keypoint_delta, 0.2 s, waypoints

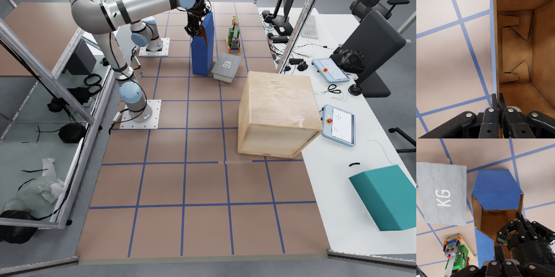R -37 573 1145, 9 93 36, -97 0 22, 0. L -88 754 1227, -3 100 -3, 96 2 -28, 4. Camera 993, 2 87 49, 100 -2 0

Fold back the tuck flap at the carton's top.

R495521505500500499500500499 L500500500495500501504500499
